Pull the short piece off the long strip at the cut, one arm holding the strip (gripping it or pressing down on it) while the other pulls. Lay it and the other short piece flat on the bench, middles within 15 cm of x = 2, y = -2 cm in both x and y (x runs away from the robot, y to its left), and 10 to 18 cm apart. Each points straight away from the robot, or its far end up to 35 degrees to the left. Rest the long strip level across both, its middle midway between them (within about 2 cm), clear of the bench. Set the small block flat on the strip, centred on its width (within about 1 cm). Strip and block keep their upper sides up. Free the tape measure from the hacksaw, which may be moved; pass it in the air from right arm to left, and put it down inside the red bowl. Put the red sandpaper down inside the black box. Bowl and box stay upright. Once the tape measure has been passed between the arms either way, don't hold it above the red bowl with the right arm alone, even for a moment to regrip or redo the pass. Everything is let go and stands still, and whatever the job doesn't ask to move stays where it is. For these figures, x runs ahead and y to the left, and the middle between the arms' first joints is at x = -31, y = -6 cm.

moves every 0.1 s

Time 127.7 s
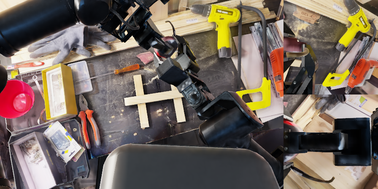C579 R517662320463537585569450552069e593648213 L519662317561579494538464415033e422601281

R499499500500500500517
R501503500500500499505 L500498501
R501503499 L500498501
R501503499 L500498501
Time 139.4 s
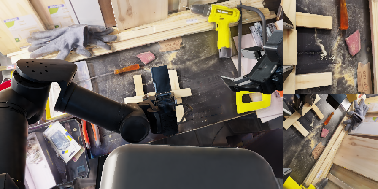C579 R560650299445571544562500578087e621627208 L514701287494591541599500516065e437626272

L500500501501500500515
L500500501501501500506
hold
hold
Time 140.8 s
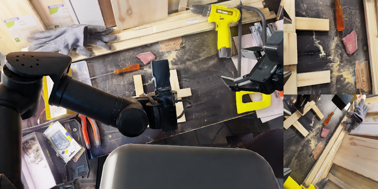C579 R560650299445571544562500578087e621627208 L512695290495593536599501511080e434620275

L484480559490506498500e479456519
L481493566488508498500e488458518
L477496570489507500505
L478497565489506500505
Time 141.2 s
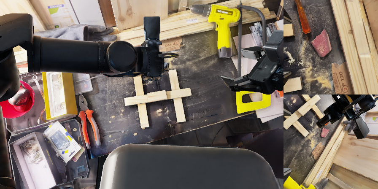C579 R560650299445571544562500578087e621627208 L506693312500599516600500497083e430606282

L486497548493504500500
L490498534496501500500
L497500514e508501502
L498499507
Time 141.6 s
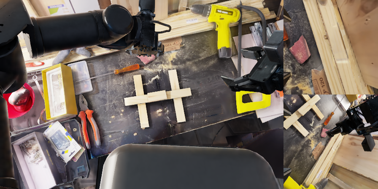C579 R560650299445571544562500578087e621627208 L503692324501599511600500494084e435602284

hold
hold
hold
L501513502498500500500
L502525505495500500500
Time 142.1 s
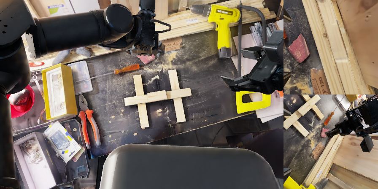C579 R560650299445571544562500578087e621627208 L503694324501600509600499494084e436603284

L501534504496500501500
L500537503
L500531499
L500522498
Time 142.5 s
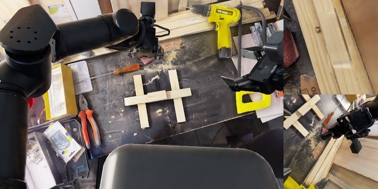C579 R560650299445571544562500578087e621627208 L504708326501600506600500494084e446609283

L500511499
L500506498e503509496
L500502499499500500484e501507497
L501501498498499499484
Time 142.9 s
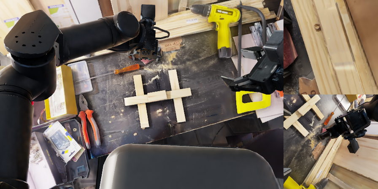C579 R560650299445571544562500578087e621627208 L504710325500600505600500494081e447611282

L500500501500499500488
L499502500500500500495
L499503499
L499503499
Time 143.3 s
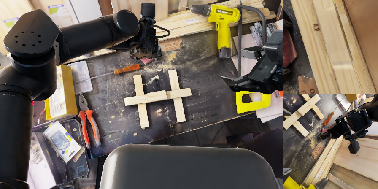C579 R560650299445571544562500578087e621627208 L504709326501600505600499494072e447611282

L499503499
L499497497500500500506
L500491495
L501480495
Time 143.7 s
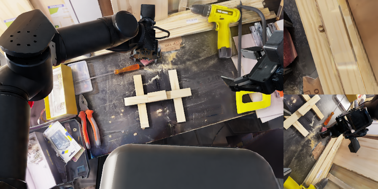C579 R560650299445571544562500578087e621627208 L504708324500600505600500494072e445611282

L503472496
L503474498
L503478498
L501487500
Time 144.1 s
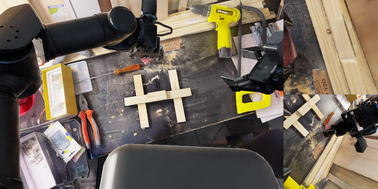C579 R560650299445571544562500578087e621627208 L504699322500600504600500494072e440607283

L501495501e497503498
Le499505498
hold
hold
